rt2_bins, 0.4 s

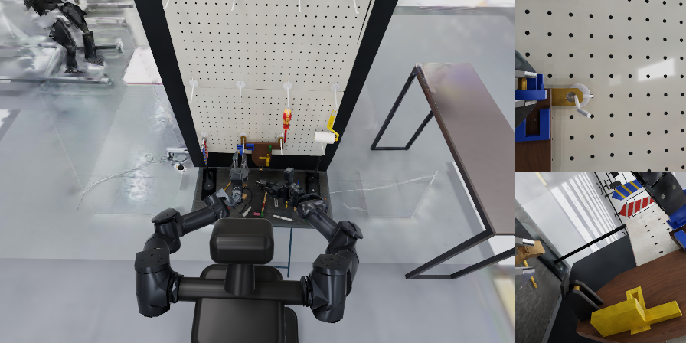R 573 -47 178, 48 85 -23, 75 -53 -41, 21. L 628 51 339, 96 -1 27, -1 -100 -1, 21. Camera -149 -43 1369, 55 1 -83, 3 -100 1

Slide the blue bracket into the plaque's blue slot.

0 128 128 128 128 128 128 206 131 126 128 129 128 128 255
